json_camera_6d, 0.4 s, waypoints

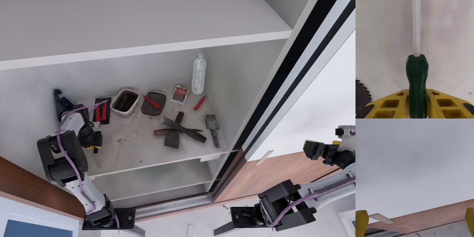R 506 87 669, -2 -39 92, 100 3 4, 94. L -397 135 931, -1 59 81, 99 -11 9, 16. Camera 906, 1 -57 -82
{"right": {"position": [0.506, 0.087, 0.669], "rotation": [0.047, -0.922, -0.384, 0.999, 0.034, 0.040], "gripper": 0.094}, "left": {"position": [-0.397, 0.135, 0.931], "rotation": [-0.135, -0.804, 0.579, 0.991, -0.105, 0.085], "gripper": 0.016}}

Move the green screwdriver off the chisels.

{"right": {"position": [0.505, 0.087, 0.669], "rotation": [0.047, -0.922, -0.385, 0.999, 0.034, 0.040], "gripper": 0.094}, "left": {"position": [-0.422, 0.151, 0.946], "rotation": [-0.144, -0.809, 0.570, 0.990, -0.113, 0.089], "gripper": 0.009}}
